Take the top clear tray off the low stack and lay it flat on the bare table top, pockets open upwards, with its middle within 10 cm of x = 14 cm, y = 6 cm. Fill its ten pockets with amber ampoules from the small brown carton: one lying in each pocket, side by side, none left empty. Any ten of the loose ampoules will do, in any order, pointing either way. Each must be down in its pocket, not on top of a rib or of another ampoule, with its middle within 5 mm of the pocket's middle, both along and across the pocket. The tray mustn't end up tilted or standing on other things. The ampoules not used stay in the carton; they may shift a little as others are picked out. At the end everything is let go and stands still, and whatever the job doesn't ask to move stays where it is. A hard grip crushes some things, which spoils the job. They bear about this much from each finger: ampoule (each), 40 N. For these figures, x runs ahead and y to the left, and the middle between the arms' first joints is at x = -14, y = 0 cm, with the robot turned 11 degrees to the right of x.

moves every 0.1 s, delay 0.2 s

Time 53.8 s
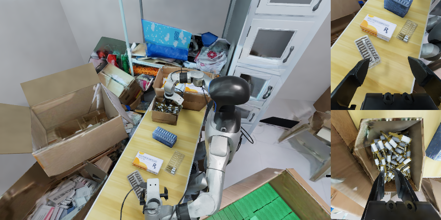C548 R500704442498599516454513412019e539646436 L482707312499569572600498503081e527663285

R496496498
R497496500
R496496499
R497497500
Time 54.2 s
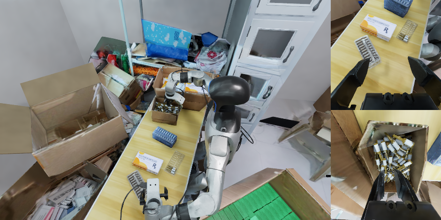C548 R501704442497599516458513410019e540645437 L482707312499569572600498503081e527663285

R498497500
R499498500
hold
hold
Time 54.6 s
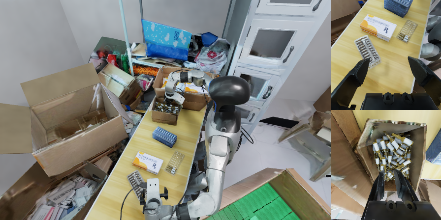C548 R500703442496599515458512410019e540645437 L482707312499569572600498503081e527663285

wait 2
R500508500
R500518500500501500500
R501524500
R500524499
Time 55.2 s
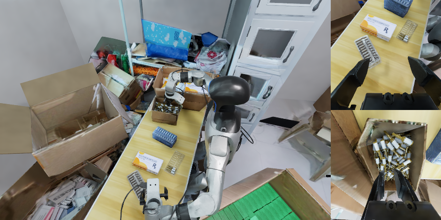C548 R500704442496599516458512410019e540646437 L482707312499569572600498503081e527663285

R500520500
R500518500
R500515500
R500512500
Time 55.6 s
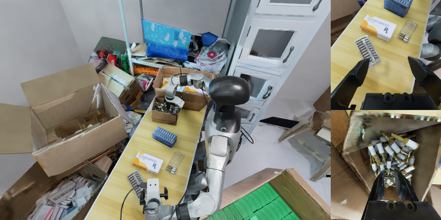C548 R500711441496599515458512410019e539649436 L482707312499569572600498503081e527663285

R501508500
R502505500
R502504499
R502504499
